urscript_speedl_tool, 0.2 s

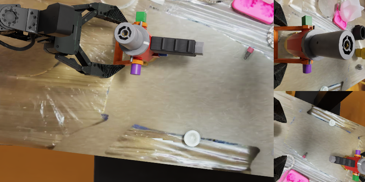R 70 765 113, -44 88 -20, -18 13 98, 72. L -241 871 168, 69 72 -8, -12 0 -99, 78. Camera 901, -25 96 9, 97 25 0

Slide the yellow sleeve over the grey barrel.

speedl(in_tool([-0.105, -0.034, -0.001, 0.18, 0.01, -0.68]), a=5) # right
rq_move(58) # right
speedl(in_tool([0.000, 0.000, 0.000, 0.00, 0.00, 0.00]), a=5) # left
rq_move(157) # left
